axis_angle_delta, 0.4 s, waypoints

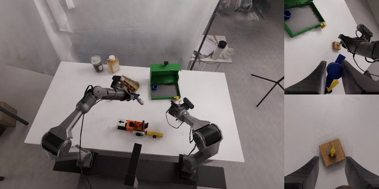R 292 -276 88, 28 -40 -87, -82 -58 0, 36. L 290 35 302, 32 -75 -57, -47 -65 59, 19. Camera -150 -30 1059, 51 2 -86, 6 -100 1

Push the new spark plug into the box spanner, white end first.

right position: 1.2 -1.9 -3.9; rotation: 0.03 0.07 1.00 3.8; gripper: 3.6
left position: 0.0 0.0 0.0; gripper: 0.0
